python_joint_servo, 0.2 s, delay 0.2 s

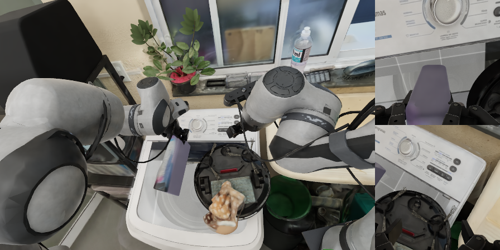R joints 35 -27 -13 -166 -31 160 38, 389 -156 409, 40 8 -91, 19 -98 0, 88. L joints -52 15 27 -130 -10 146 9, 498 108 307, 5 0 -100, -47 -88 -2, 50. Camera -18 -19 998, 65 8 -76, -16 -96 -23
right.servo_j([0.611, -0.474, -0.232, -2.896, -0.540, 2.800, 0.656])
right.gripper.move(0.088)
left.servo_j([-0.904, 0.260, 0.465, -2.272, -0.167, 2.543, 0.163])
left.gripper.move(0.050)

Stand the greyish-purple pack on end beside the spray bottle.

left.servo_j([-0.936, -0.078, 0.519, -2.541, 0.080, 2.749, -0.012])
left.gripper.move(0.009)
